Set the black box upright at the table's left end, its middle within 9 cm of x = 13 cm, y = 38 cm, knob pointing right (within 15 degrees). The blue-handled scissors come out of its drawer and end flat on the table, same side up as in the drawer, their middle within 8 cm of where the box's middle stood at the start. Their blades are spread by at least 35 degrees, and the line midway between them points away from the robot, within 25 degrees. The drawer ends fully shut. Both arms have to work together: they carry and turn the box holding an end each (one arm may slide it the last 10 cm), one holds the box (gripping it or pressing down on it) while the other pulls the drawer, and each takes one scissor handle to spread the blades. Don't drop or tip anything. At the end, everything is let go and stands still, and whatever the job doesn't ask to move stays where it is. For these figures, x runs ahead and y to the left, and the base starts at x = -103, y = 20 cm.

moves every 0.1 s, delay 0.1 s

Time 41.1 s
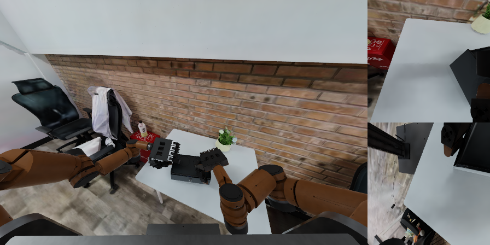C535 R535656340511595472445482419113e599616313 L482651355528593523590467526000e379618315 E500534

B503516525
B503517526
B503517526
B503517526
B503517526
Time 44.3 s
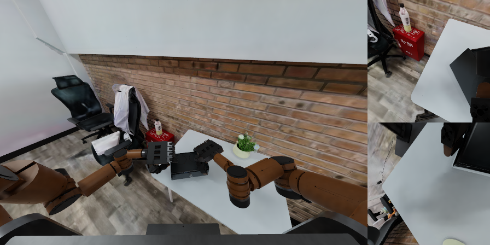C534 R533657356519595476473482405113e617612321 L478652354520593530578467553000e366632296 E500534

R499499509500496500500 L498501499500496500500
R498499509500496500500 L498501499500496500500
R497499512500493500500 L498501499500493500500
R497499514500493500500e512499501 L498501499500492500500
R498499509500496500500e506503497 L499501499500495500500
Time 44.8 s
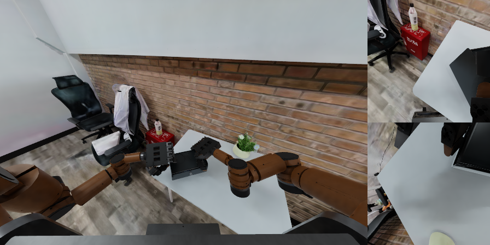C534 R532656361521595479483482403113e622609324 L477652353517593532572466561000e364634289 E500534

R497500508500496500500 L499501499500496500500
R496499512500493500500 L499501499500494501500
R496499514500493501500 L498501499500493501500
R497499509500496500500 L499501499500495500500
R497499509500496500500 L499501499500495500500
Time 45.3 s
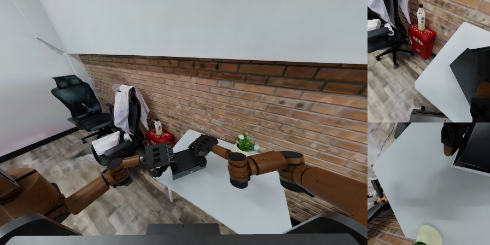C534 R530656367523595481494482402113e626608325 L476652353512593534565467569000e364636281 E500534

R495499512501493500500e506499501 L499501499500494500500
R495499514501493500500e506499501 L499501499500493500500
R497500509500496501500 L500501499500495500500
R497499509500496500500 L500501499500495500500
R495499511500494500500 L500501499500494500500
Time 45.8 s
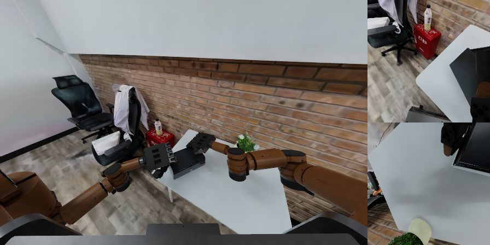C534 R527657372525595484504482402113e628606326 L476652353509593535557467575000e366637274 E500534

R494499513500493500500 L500501499500493500500
R496499509500495500500 L500501499500495500500
R496500509500495500500e500502499 L500502499500496500500
R495501512500494500500e499502499 L500504500500494500500
R493502512500494501500 L501504499499493500500
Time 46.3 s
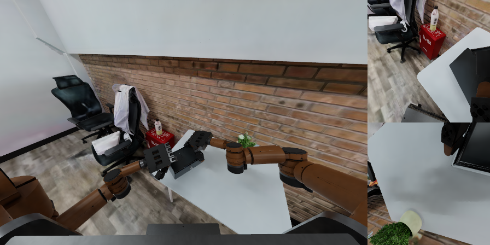C534 R525657378527595487516482403113e628604328 L475652353505593536548466581000e370638266 E500534

R495501509500495500500 L501503499499495500500
R496502508500495500500 L501503500500495500500
R494502511500494500500 L501504500500494500500
R493503512500494500500 L501505499499493500500e513497483
R495502509500495500500e495501500 L501505499499495500500e508498488
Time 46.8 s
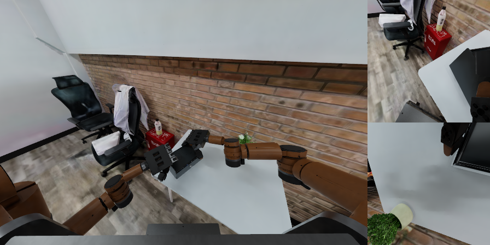C534 R522658384528595490527482405113e627601330 L475654353500593536538466586000e377637257 E500534

R495503508500495500500e494501500 L502505499500496500500
R493503509500495501500 L501505500500494500500
R493503510500495500500 L501505499499494499500
R494503509500495500500 L501505499499495500500e512495489
R497500505500497500500 L501503500499497500500e501499498
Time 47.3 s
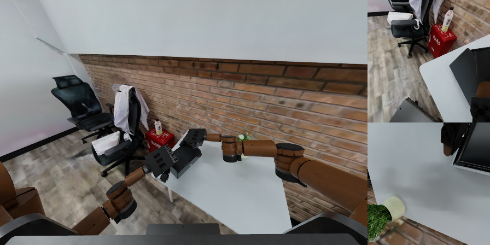C534 R518660388529595493536482408113e624599331 L476656353497593536529466589000e386634248 E500534

R497501504500497500500 L503502499500498500500
R495502506500496500500 L502503500500497500500
R495502506500497500500 L501504500499496499500
R496501506501497500500 L501503500500496500500
R496501505500497500500 L501503500499497500500e503498497
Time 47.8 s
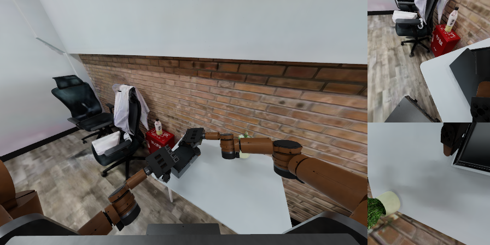C534 R517662391530595495541482411113e621597333 L476657353495593536524466591000e391632244 E500534

R497500504500497500500 L501503500e497501502
R497500504 L502502499500498500500
R497501503500498500500 L501502500
R497501503 L502502499499498499500e501499499
R497500503500498500500 L501502500
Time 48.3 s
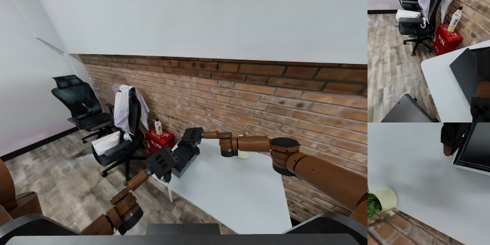C534 R516662393530595495544482412113e619595334 L476658353493593535520467592000e393631242 E500534

R498500502 L503501499
R500500501 L501502500
R500501500 L500503499
R499502500 L500504499
L501504500
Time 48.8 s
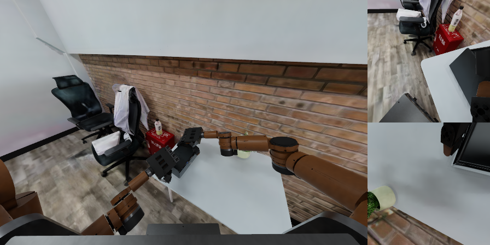C534 R515663393530595496546482413113e617594334 L477658353494593535520467592000e393631243 E500534

R500501500 L501503500
R500501500 L501503500e495502504
R499501500 L501503500e494502504
R499501500 L501503499
R499501500 L500503499
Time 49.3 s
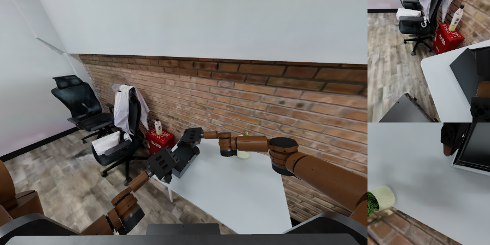C534 R515664393530595496546482413113e617595333 L477660353494593535520467592000e392631244 E500534

R500502500 L500503499
R500502499 L501503500
R500502499 L501503500
L500503500
L500502500
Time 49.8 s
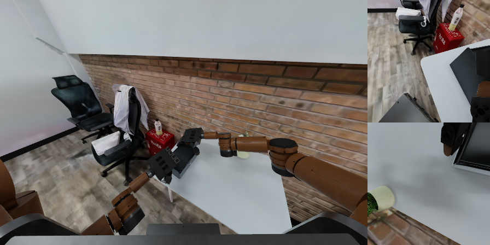C534 R515665393530595496546482413113e617595333 L477661353494593535520467592000e393631243 E500534

hold
hold
hold
R502499498500500500520 Le504498497
R504497496500500500520 Le504498497
R505491496500500500525
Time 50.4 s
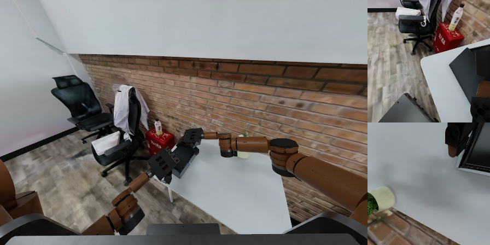C534 R516664392530595496546482413131e619595334 L477661353494593535520467592000e393631243 E500534

R505486497500500500518
R505478495500500501508
R506471492500500502500
R509473484499500504500
R511477476498501506500
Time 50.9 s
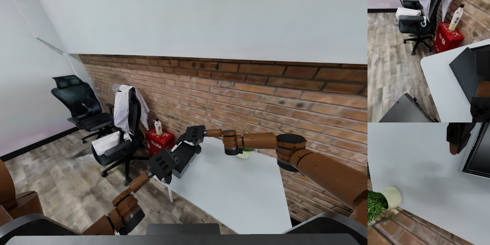C534 R519653387527596495546482413150e627591335 L477661353494593535520467592000e393631243 E500534

R509488479498501506494
R506497485499500504494
R505500487499500503500
R505499487499501503500
R506499487498501503500
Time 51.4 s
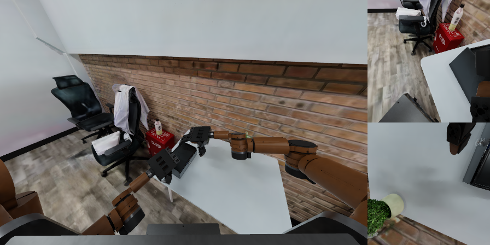C535 R527651382519598492547484413145e642598334 L481663356493593535520467592000e398632246 E500534

R505499487498500504500
R505499488499500504500
R503500492
R503500492499501502495
R504500489499501503495
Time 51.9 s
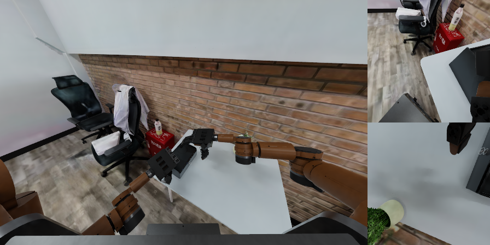C535 R529651376514599490547485413140e648604329 L481663356493593535520467592000e398632246 E500534

R505501487499500503500
R505501487499500503500
R505501487499500503500
R505501487499501503500
R505500487498501503500
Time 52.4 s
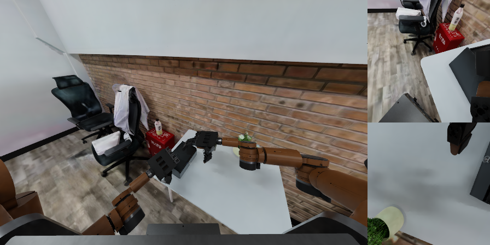C535 R532651369508599488547486413140e652610323 L481663356493593535520467592000e398632246 E500534

R504500488498500503500
R505501489499500503500
R505501487499501503500
R505501486499501503500
R505501487499500504500
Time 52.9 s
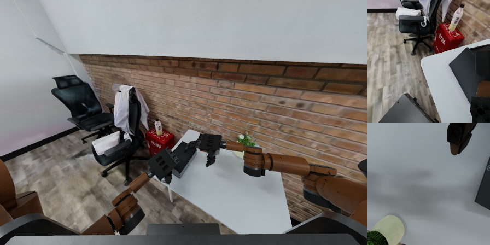C535 R535652362502599486547486413140e656616315 L481663356493593535520467592000e398632246 E500534

R505500487499500504500
R505501487499501503500
R505501487498501503500
R504500488498500503500
R504500490499500503492
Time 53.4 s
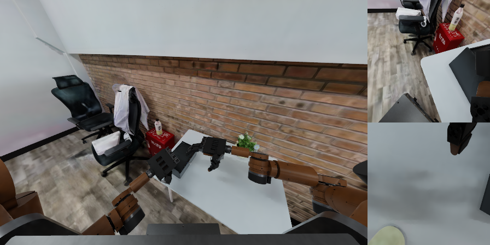C535 R538652355496599483548487413140e660621305 L481663356493593535520467592000e398632246 E500534

R504501490499500503492
R503501491
R503500492500501502500
R503500493
R502500493499500502500
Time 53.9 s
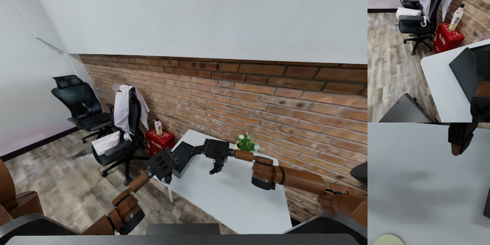C535 R539653351492598483547488413132e661623299 L481663356493593535520467592000e398632246 E500534

R502500494
R502500495
R502500496499500501500
R502500496
R501500496500501501500
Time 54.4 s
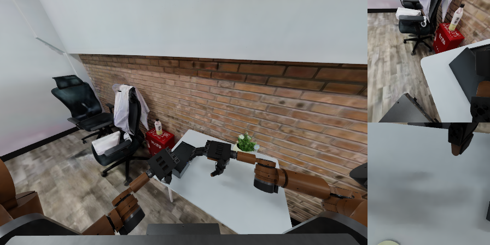C535 R540653348490598481548488413132e663625295 L481663356493593535520467592000e398632246 E500534

R501499497
R501500497499500501500
R501500498
R501500498500500501500
R501499498
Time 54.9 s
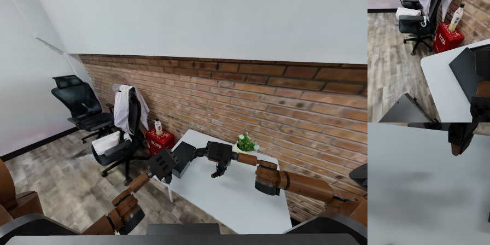C535 R541653346489597481548488413132e663625292 L481663356493593535520467592000e398632246 E500534

R501500498
R501500498
R501499498500500501500
R500499498
R500500498
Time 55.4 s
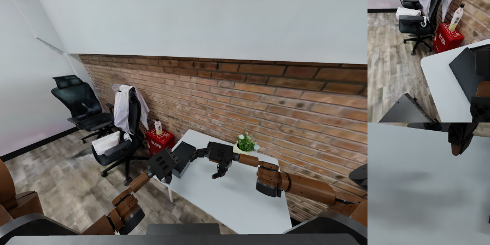C535 R541653345488597481548489413132e663626290 L481663356493593535520467592000e398632246 E500534

R501500498500500501500
hold
R501500499
R501499498
hold
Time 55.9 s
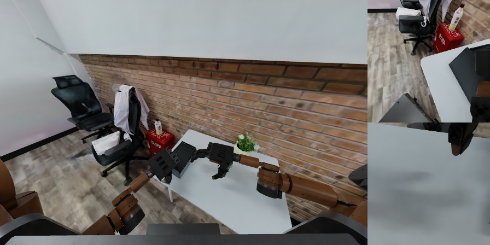C535 R542653344487597480548489413132e664626289 L481663356493593535520467592000e398632246 E500534

hold
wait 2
R500506501
R500512501
R500514501499500501500
R500512501
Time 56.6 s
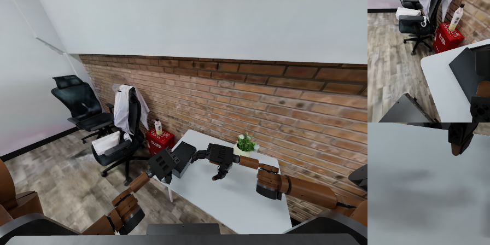C535 R542657345486597480548489413132e663627287 L481663356493593535520467592000e398632246 E500534

R500511500
R500510500
R500509501
R500508501
R499507501
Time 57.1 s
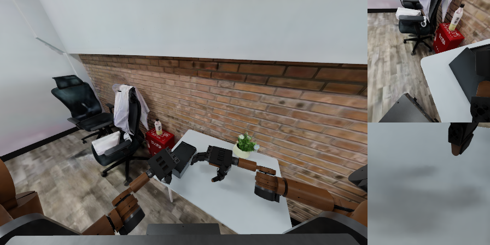C535 R542662345486597480548489413132e661629284 L481663356493593535520467592000e398632246 E500534

R499506501
R499506501
R499505500
R499504500
R499504501
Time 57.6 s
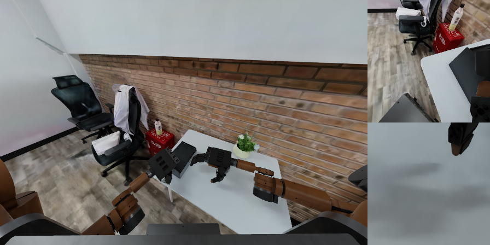C535 R542665345486597480548489413132e659630283 L481663356493593535520467592000e398632246 E500534

R499504501
R499504500
R499503500
R499502501
R500502501
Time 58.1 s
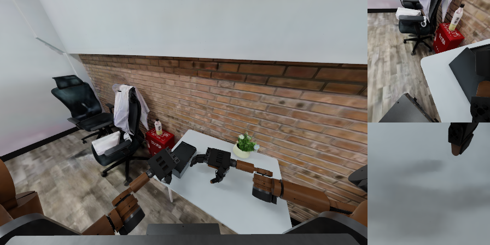C535 R541667346486597480548489413132e658631283 L481663356493593535520467592000e398632246 E500534

R500502500
R499502500
R499502500
R500502500
R500502500
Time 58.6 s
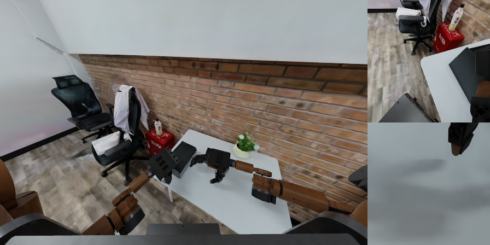C535 R541668346486597480548489413132e658631283 L481663356493593535520467592000e398632246 E500534

R499502500
R499502501
R499502501
R500502500
R500502500
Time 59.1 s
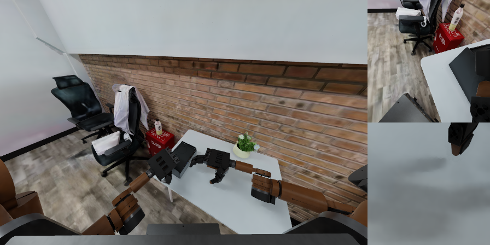C535 R541669346486597480548489413132e657631283 L481663356493593535520467592000e398632246 E500534

hold
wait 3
R499500500
R498500501
R498500501500499500500
R498500501
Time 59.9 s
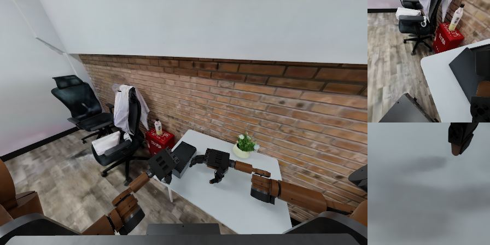C535 R540670346486597480548489413132e656631283 L481663356493593535520467592000e398632246 E500534

R498500502
R498500501
R498500501
R498500501
R498500501
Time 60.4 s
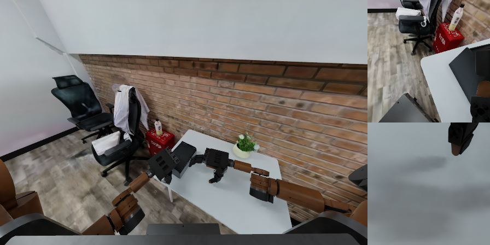C535 R539670347486597480549489413132e656631284 L481663356493593535520467592000e398632246 E500534

R498500501
R497500501
R497500501
R498500501
R498500501
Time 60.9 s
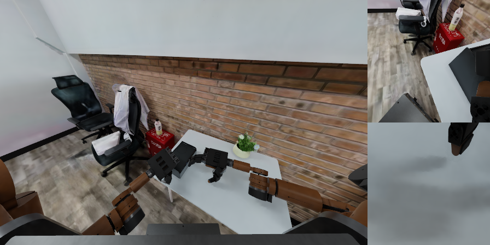C535 R538670348486597480549489413131e655632285 L481663356493593535520467592000e398632246 E500534

R500500500
R500500500
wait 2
R500506500
R500512499
R500512499
R500512499
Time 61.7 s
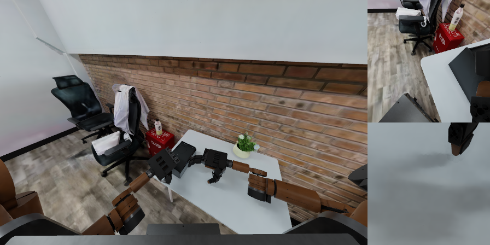C535 R538673348486597480549489413132e654632284 L481663356493593535520467592000e398632246 E500534

R502508499
R503504498
R507502495
R511501493
R513501493
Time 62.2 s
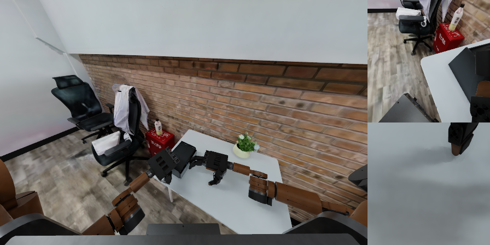C535 R541675346486597480549489413132e655632281 L481663356493593535520467592000e398632246 E500534

R512501493
R512501492
R507501496
R507501496
R511500494
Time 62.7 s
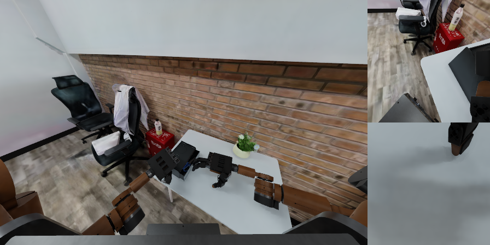C535 R546676343486597480549489414132e659631277 L481663356493593535520467592000e398632246 E500534

R513500492
R508501495
R508501495
R511500493
R512500493
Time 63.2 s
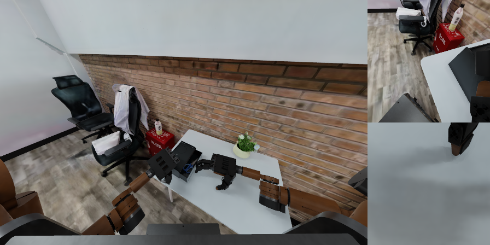C535 R551675339486597480549489413132e663629274 L481663356493593535520467592000e398632246 E500534

R508501495
R508501495
R511500494
R512500493
R508501495e502499491
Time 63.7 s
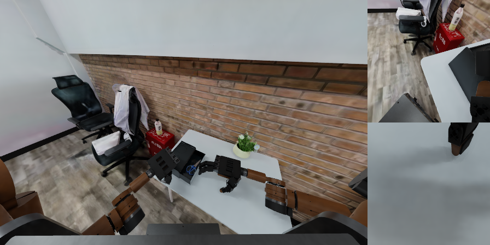C535 R556675336486597480549489413132e667627269 L481663356493593535520467592000e398632246 E500534

R508501495e502499490
R511501494
R512500492
R508500495
R508499496
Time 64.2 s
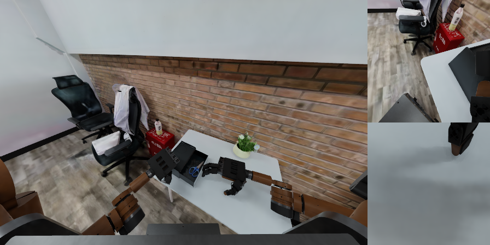C535 R561675333486597480549489413132e670625265 L481663356493593535520467592000e398632246 E500534

R510497494
R511497493
R508484495
R506472497
R504464498
